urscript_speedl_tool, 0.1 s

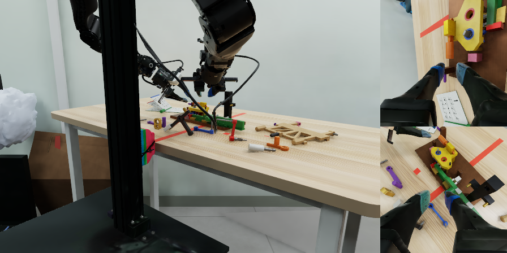R 47 112 850, -14 62 77, 99 2 16, 21. L -9 152 1035, 78 61 10, -50 72 -48, 19. Camera 230, 0 25 97, 100 0 0

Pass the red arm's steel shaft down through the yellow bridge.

speedl(in_tool([-0.016, 0.019, -0.071, -0.06, -0.22, -0.45]), a=5) # right
rq_move(205) # right
speedl(in_tool([0.010, 0.001, 0.010, 0.00, 0.00, 0.00]), a=5) # left
rq_move(207) # left
